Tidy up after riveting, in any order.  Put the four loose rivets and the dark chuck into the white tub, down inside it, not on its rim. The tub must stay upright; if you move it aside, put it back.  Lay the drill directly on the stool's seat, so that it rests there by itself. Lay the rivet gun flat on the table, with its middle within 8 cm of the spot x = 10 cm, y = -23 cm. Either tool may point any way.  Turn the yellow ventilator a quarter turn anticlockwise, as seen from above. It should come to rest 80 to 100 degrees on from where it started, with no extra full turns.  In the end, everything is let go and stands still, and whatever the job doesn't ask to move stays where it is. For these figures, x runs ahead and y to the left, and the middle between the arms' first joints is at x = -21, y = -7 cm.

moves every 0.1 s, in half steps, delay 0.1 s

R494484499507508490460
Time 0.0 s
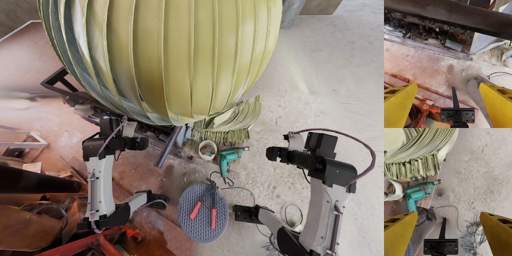C561 R597647298506587549599499489094 L420649317504589546599502488094

R488468497514514482460
R464444502528520474460
R449424506540526470460
R426410512555526470460
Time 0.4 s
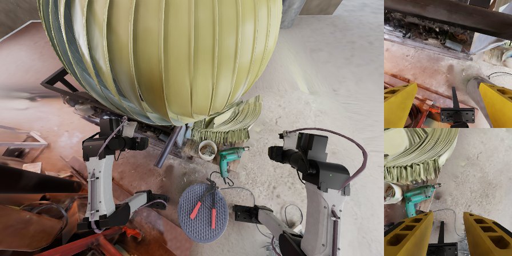C561 R591643300514582555599491489034 L420649317504589546599502488094

R418402518566528472475
R411402518575526476493
R412400517579526478500
R413406511579526478500
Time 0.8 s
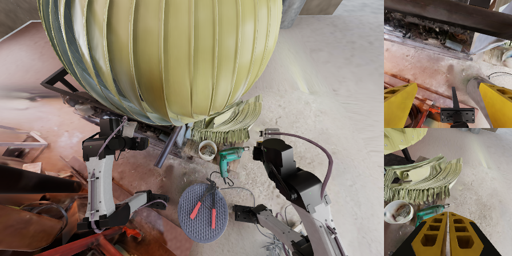C561 R568629305521556580598482487000 L420649317504589546599502488094

R412410510575526476500
R414418503567530479500
R414428496557534479500
R417430491543532484500
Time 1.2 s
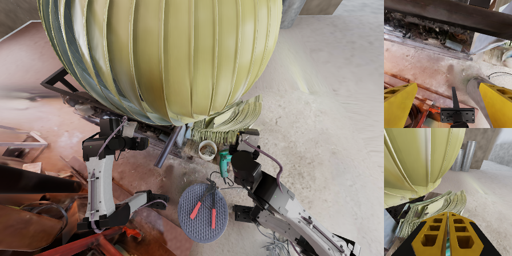C561 R544612310525513596597493476000 L420649317504589546599502488094

R419434486528528484500
R406448499517518477500
R386466512511508461500
R377476527507504450500
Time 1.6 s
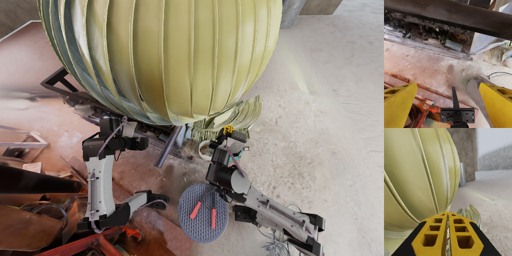C561 R528598309536488593592520467000 L420649317504589546599502488094

R381466529513502452500
R408462525515500461500
R429464522514498469500
R460466510513498480500
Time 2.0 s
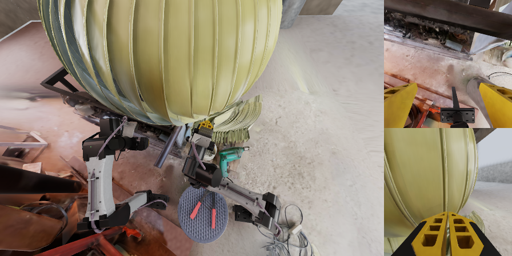C561 R509599315535479591594505465000 L420649317504589546599502488094

R480466500514496492500
R493478500511496494500
R495492506508498497500
R495494506508498497500
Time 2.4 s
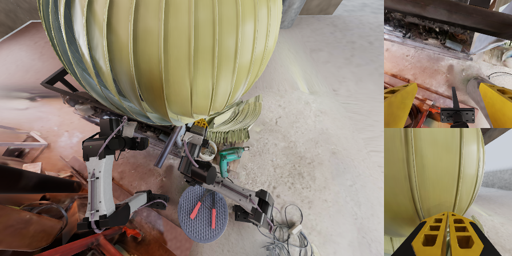C561 R506598317534475591594500465000 L420649317504589546599502488094

R492494503508496497500
R492494503508496497500
R492494503506498498500
R494492502506498498500
R495492504506498498500
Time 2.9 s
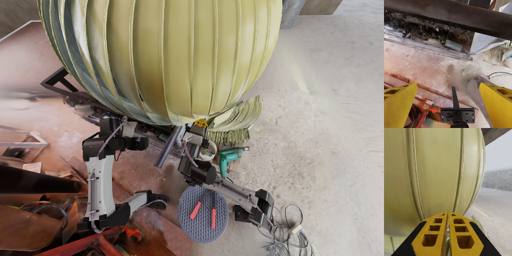C561 R506598317533475591594500466000 L420649317504589546599502488094

R495492504506498498500
R495492504506496498500
R494492502506496498500
R495490504507498500500
R495490504507498500500
R495490504506498498500
R495490504506498498500
R491480517507496500500
R484470532507494500500
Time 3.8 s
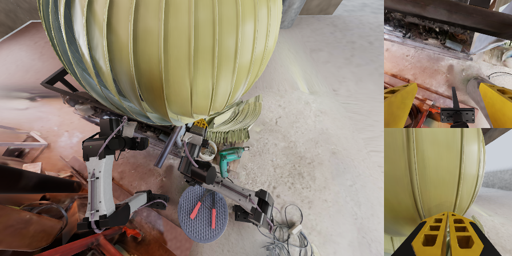C561 R506598317533475591594499466000 L420649317504589546599502488094

R485468539510494503500
R488470540513494510500
R496476534513492510500
R505482529512490506500
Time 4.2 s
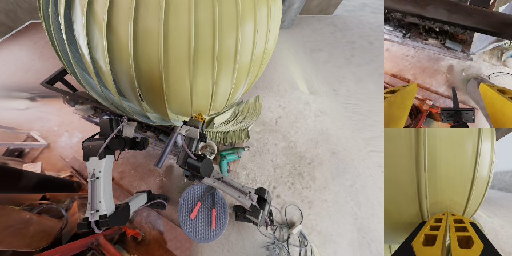C561 R504597322533476591594497466000 L420649317504589546599502488094

R512482526512486506500
R520484533511484501500
R531486537514482502500
R539488541514480502500
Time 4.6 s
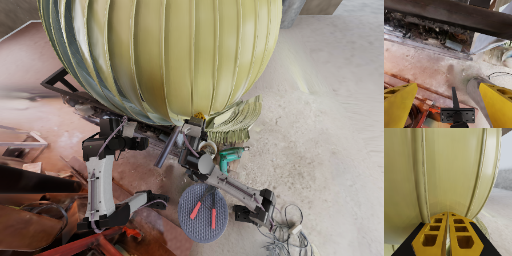C561 R505597323529477593595499470000 L420649317504589546599502488094

R546488543514476502500
R548490546514472502500
R548490549512466503500
R543490550512460503500
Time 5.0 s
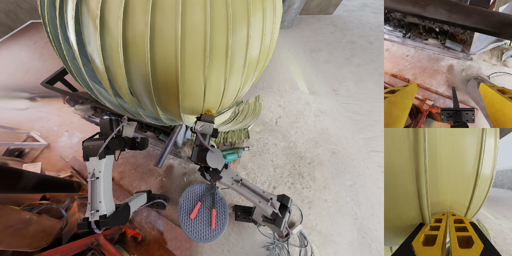C561 R514598327524477594597499475000 L420649317504589546599502488094

R539490551512452503500
R533492550512446503500
R529490551512442503500
R523488550511440501500
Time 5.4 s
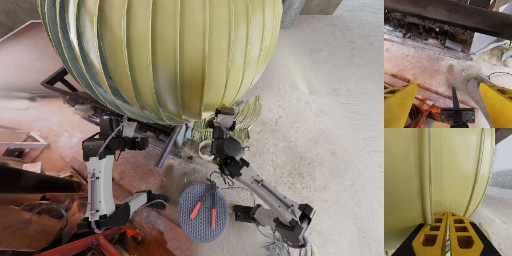C561 R529598335516476596599499484000 L420649317504589546599502488094

R515486556511438501500
R507482562510436500500
R501480560512434499500
R495476556510434497500
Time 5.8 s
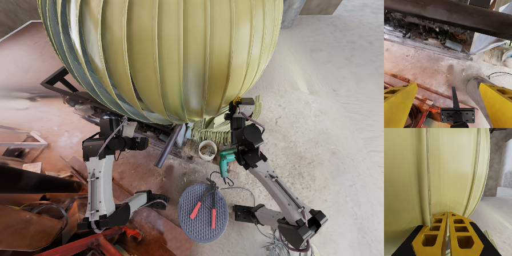C561 R544599345504475597600501496000 L420649317504589546599502488094

R494476558509436498500
R494476558508436497500
R489480559508438497500
R488482557506438495500
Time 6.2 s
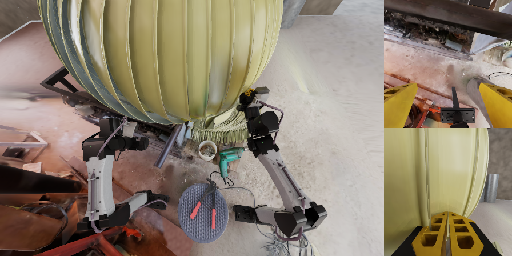C561 R556599358490473596599501511000 L420649317504589546599502488094

R483482553505442496500
R479484549505446496500
R473482541505450496500
R471482535505454496500
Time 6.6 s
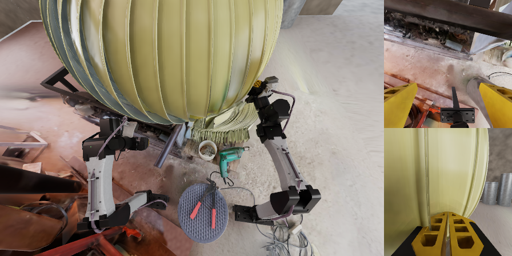C561 R565600370476473593597501525000 L420649317504589546599502488094

R470476520508456497500
R472470509509458495500
R490472480509464495500
R511474459509470495500
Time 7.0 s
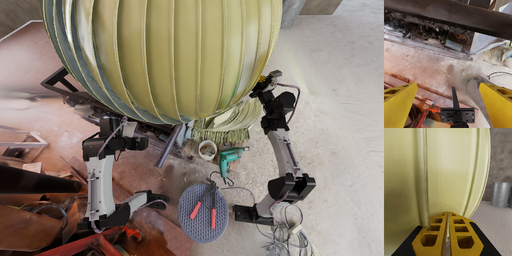C561 R568600377466472590593501536000 L420649317504589546599502488094

R531476451508480497500
R547488453500490497500
R534478459
R511466461506494501500
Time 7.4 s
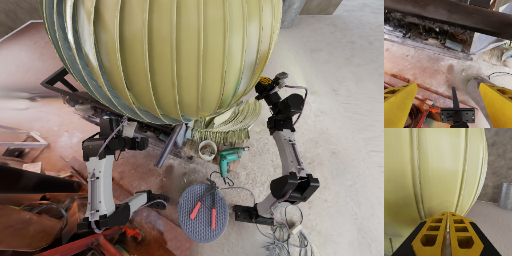C561 R574602375459473587591499542000 L420649317504589546599502488094

R493478478504494502500
R495498494498494501500
R495498494
R495496494
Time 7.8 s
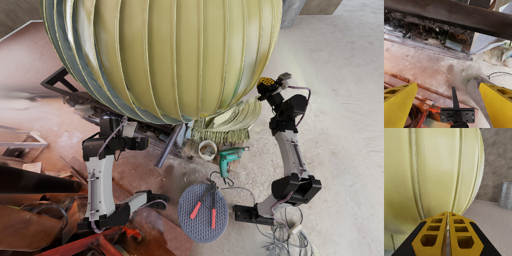C561 R575602374459473587590500543000 L420649317504589546599502488094

R496496495
R498496494
R498496494
R498494494
R498496494
R498494494
R498496494
R498494494
R498496494
R498494494
R498494494
R492480473506504501500
R486464453510512500500
R486464423509524498500
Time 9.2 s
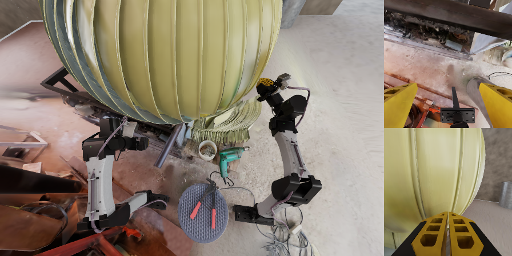C561 R575604373459475587590501543000 L420649317504589546599502488094

R486454397509532498500
R478450373510542497500
R476460364509548498500
R462472368507554500500
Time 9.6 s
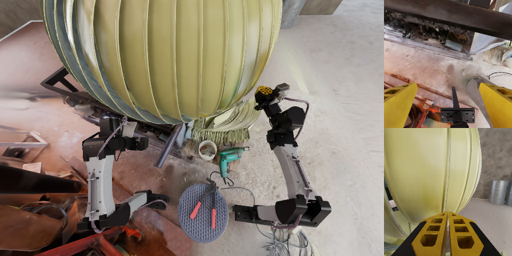C561 R570602358470475592595500531000 L420649317504589546599502488094

R458478376504558499500
R454476384504560502500
R456474387506562505500
R452472398503564508500
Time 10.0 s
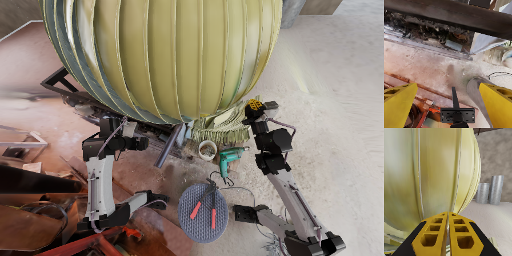C561 R554599337487472595599499513000 L420649317504589546599502488094

R447472407502564509500
R438482416496562508500
R431496427489558509500
R418508449481552502500
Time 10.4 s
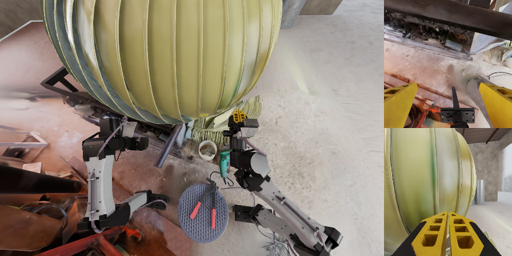C561 R536593321509465593600506493000 L420649317504589546599502488094

R409514464479548496500
R407514483478540491500
R402518497477532483500
R420512504480522480500
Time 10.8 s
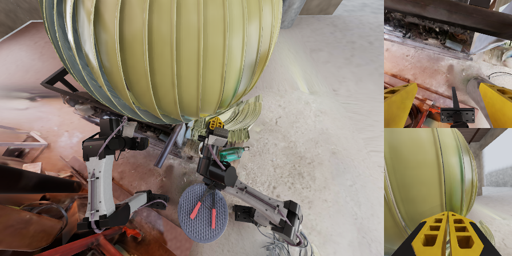C561 R517594315528469591596512474000 L420649317504589546599502488094

R435502504487514483500
R467492500493508490500
R489486496498504494500
R500492500
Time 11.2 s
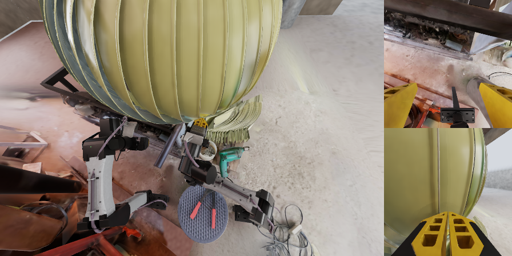C561 R506598317533474591594502467000 L420649317504589546599502488094

R499496506505500496500
R499496506
R496496501
R494496502
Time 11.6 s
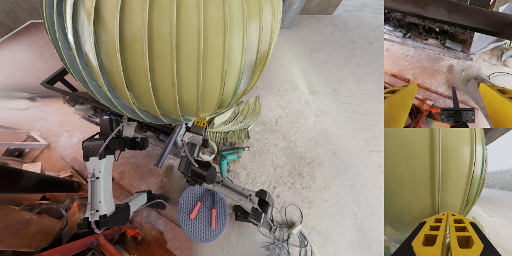C561 R506598317533474591594500466000 L420649317504589546599502488094

R494496502
R494496502
R494496502
R494496502
R494496502
R494496502
R494498502
R494496502
R495498504
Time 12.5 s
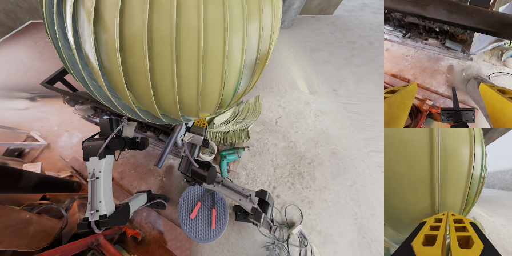C561 R506597317533474591594501466000 L420649317504589546599502488094

R495500504
R489490519
R484480532503496500500
R485476539505496504500
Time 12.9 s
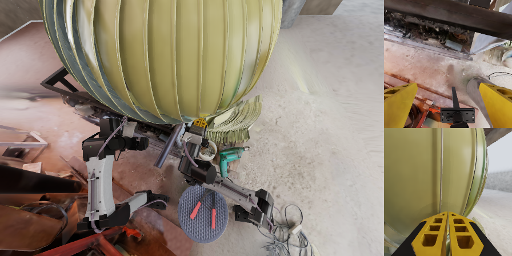C561 R505598318532474591594498466000 L420649317504589546599502488094

R494474538509496511500
R503478530510494513500
R512484526507492510500
R519486528508490507500
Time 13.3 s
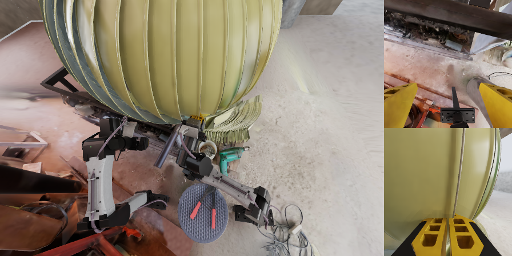C561 R503597323531475591594498467000 L420649317504589546599502488094

R524486535510488503500
R535488539511484501500
R542490541511482501500
R550490545512478503500
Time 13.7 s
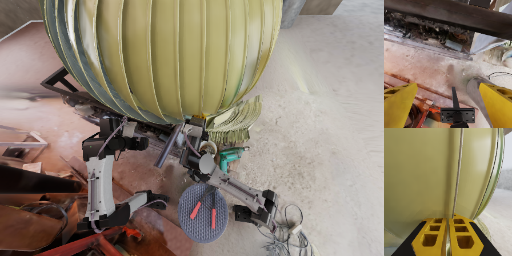C561 R506597324527476593596499472000 L420649317504589546599502488094

R551492547512474503500
R551492549511468501500
R546492550511462501500
R542492551512456503500
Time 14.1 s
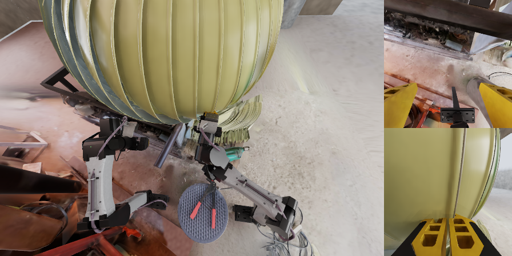C561 R517597328522477595597499477000 L420649317504589546599502488094

R535492552512450503500
R529492551511446501500
R523492550510442500500
R515488552510440500500
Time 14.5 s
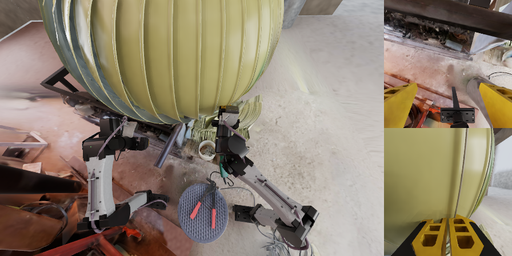C561 R532598336514475596599499486000 L420649317504589546599502488094

R509484554510438500500
R503480556510436500500
R494478555509434498500
R494480558507438500500
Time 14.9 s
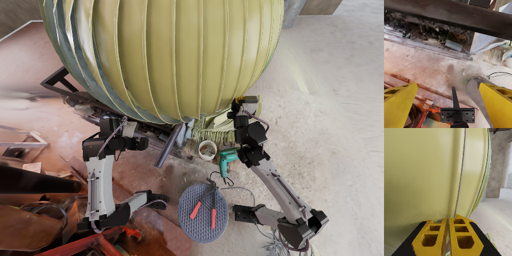C561 R546598347501473596600500499000 L420649317504589546599502488094

R494480558506438498500
R488482557506440498500
R487482555505442496500
R482484552503446498500
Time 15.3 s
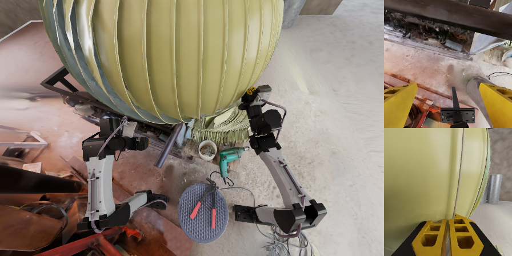C561 R557599360487473595599500514000 L420649317504589546599502488094

R479484549503448498500
R473484541503452498500
R471484535503456498500
R470476520506458498500
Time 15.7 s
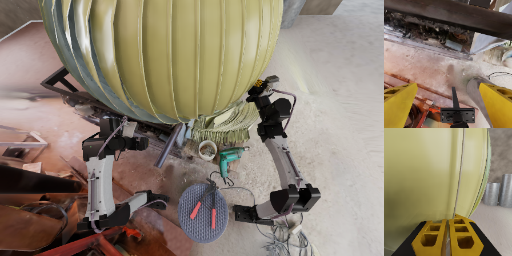C561 R565599371475472593596500526000 L420649317504589546599502488094

R472470509510460497500
R488474481508466497500
R510476457506472498500
R529478450504482499500
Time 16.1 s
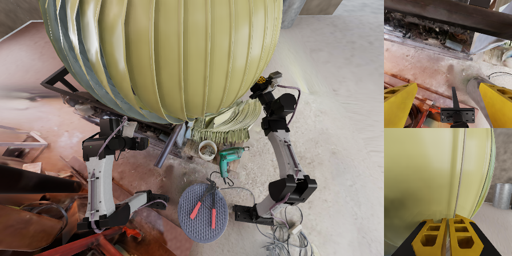C561 R567600375463471588592499538000 L420649317504589546599502488094

R548482448503492500500
R537470456
R515460461507498502500
R500474480504498502500
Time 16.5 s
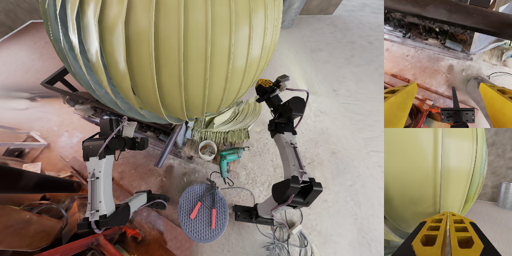C561 R574602372459473587591499542000 L420649317504589546599502488094

R499494496500498503500
R502494496
R502492496
R502492496
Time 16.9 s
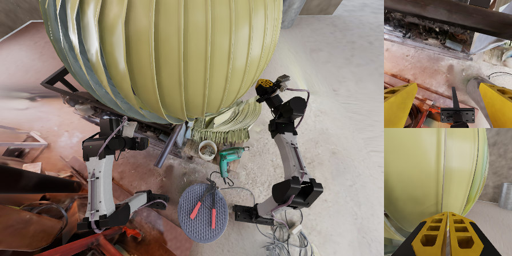C561 R573602371458473587590499543000 L420649317504589546599502488094

R502492496
R503492498
R503492498
R505492496
R502492496
R503492498
R505492496
R503492498
R503492498
R503492498
R502502476492492503500 L511486489512500499460
R497512454486482501500 L525472476520500497460
R510542434471480505500 L547454449529504495463
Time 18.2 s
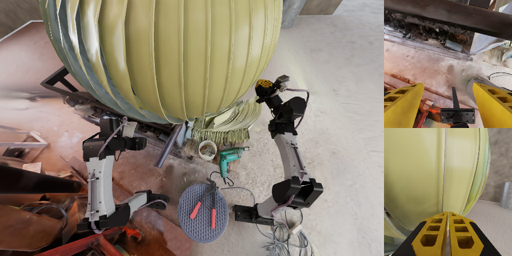C561 R573604371456476587589500545000 L420648317504588548599502488064

R521552416463482508500 L561440428532506496481
R517562411455504520500 L582448422518512497491
R510570414448524527500 L592462427500514497500
R502566423449542529540 L605466440490518497500
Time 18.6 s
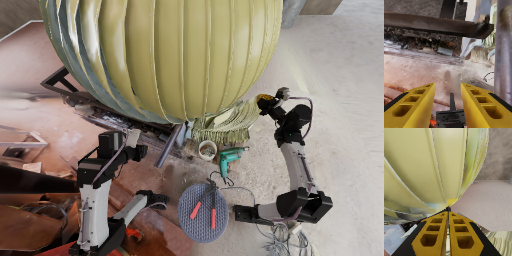C561 R577620360454497589587520546000 L434640304512581557597502476037

R504558434454554528540 L611456450495518496500
R504556439455560530540 L622468455495520494500
R508560441455564530540 L629482454491520492500
R506564442453564531540 L627520445478518494500
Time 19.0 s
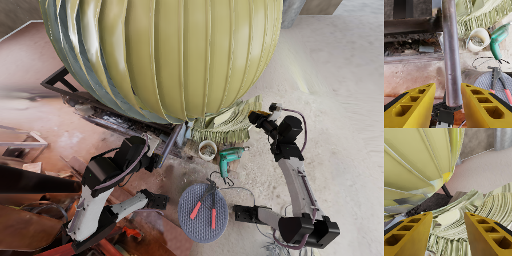C561 R573635348471522593589543517057 L456637294523585547589501455037

R505566441453564531527 L622550436469516499500
R500564444454562533511 L611574435465506507500
R495562451454560533500 L605588437464500512500
R489560450456558534500 L599600439475492517500
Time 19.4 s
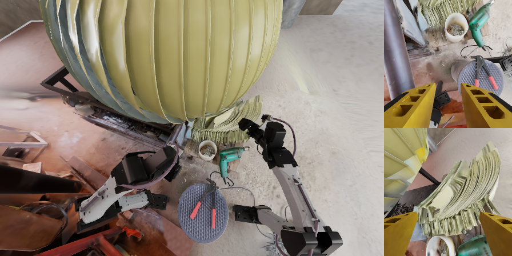C561 R569651338489550586581554479093 L476645283526592531582496443037

R486552453458558534500 L592606439485488519500
R483548458458556534500 L587610436496486511500
R478554459457556533500 L586610441510484503500
R471556459454554533500 L578608438518486491500
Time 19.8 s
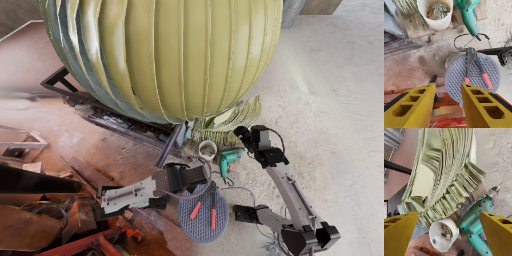C561 R564666327498575566564552443093 L494663271519595523581498441037

R464556462454552533500 L571608435522486483500
R463552465454552528500 L556610435524490479500
R462554466451550528500 L544610436523492477500
R460558470451548525500 L517606457519492488500
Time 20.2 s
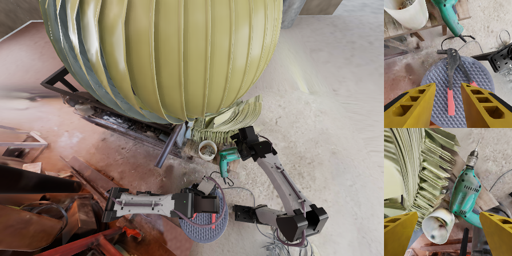C561 R559679318500593538541535415093 L509681257532590531579492440037

R459566473453546521500 L497602477514494499500
R464568492471532515500 L482584499512494509500
R473568511489520511500 L475568507510496513500
R486560505496510505500 L483540508507498510500
